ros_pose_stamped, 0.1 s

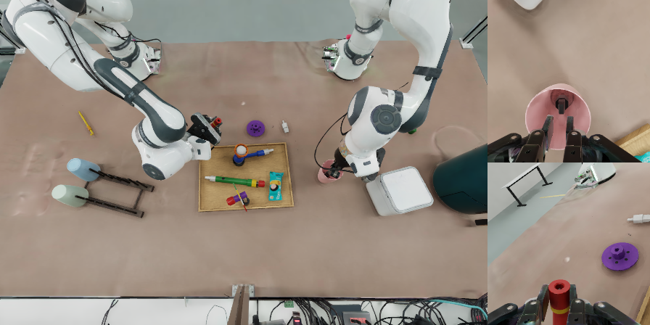R 371 -95 138, -75 41 -51, 64 64 -43, 24. L 559 341 119, 1 -2 -100, 87 -50 2, 16. Camera 829 28 933, -34 -2 -94, 0 100 -2
right_pose: {position: {x: 0.3711, y: -0.0948, z: 0.1380}, orientation: {x: -0.427, y: -0.758, z: 0.005, w: 0.494}}
right_gripper: {position: 0.0237}
left_pose: {position: {x: 0.5591, y: 0.3415, z: 0.1192}, orientation: {x: 0.865, y: 0.502, z: 0.000, w: 0.009}}
left_gripper: {position: 0.0161}

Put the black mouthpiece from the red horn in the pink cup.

right_pose: {position: {x: 0.3655, y: -0.0857, z: 0.1617}, orientation: {x: -0.411, y: -0.740, z: -0.001, w: 0.533}}
right_gripper: {position: 0.0000}
left_pose: {position: {x: 0.5343, y: 0.3301, z: 0.1409}, orientation: {x: 0.886, y: 0.463, z: -0.016, w: -0.005}}
left_gripper: {position: 0.0399}
